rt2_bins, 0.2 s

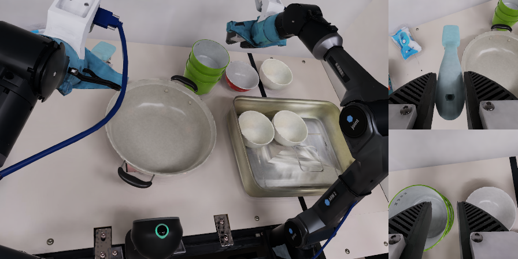R 496 -227 181, 57 8 -82, -6 -99 -13, 29. L 273 175 301, 64 -26 -72, -38 -93 0, 30. Camera -107 193 734, 48 -35 -80, -18 -94 30

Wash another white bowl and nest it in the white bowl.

0 127 124 127 128 128 127 173 128 128 128 128 128 128 255
